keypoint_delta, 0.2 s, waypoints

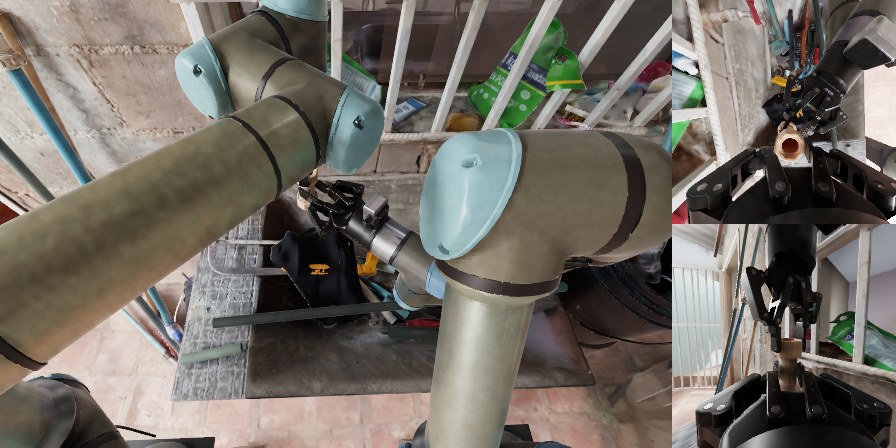R -43 538 416, -78 0 63, 63 0 78, 32. L -51 495 423, -1 100 0, -7 -1 -100, 46. Camera 757, 1 85 53, 100 -1 0

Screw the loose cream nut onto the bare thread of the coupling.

R500500501519501523480501474 L499500500503500534498499466
